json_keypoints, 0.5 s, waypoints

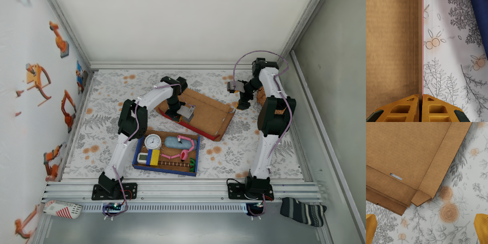R 435 -276 121, 5 42 -91, 100 -4 4, 91. L 359 19 38, -21 -21 -96, -87 49 8, 2. Camera -179 -1 946, 50 0 -87, 0 -100 0
{"right": {"points": [428.8, -325.4, 229.9, 379.9, -273.4, 118.7, 490.4, -277.9, 123.1]}, "left": {"points": [384.2, 43.4, 153.0, 349.4, 24.3, 39.1, 368.9, 13.3, 37.3]}}

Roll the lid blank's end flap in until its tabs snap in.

{"right": {"points": [450.6, -328.3, 166.0, 377.8, -289.4, 62.4, 486.6, -263.7, 56.2]}, "left": {"points": [387.6, 47.7, 153.9, 356.3, 29.4, 39.1, 373.9, 20.0, 37.5]}}
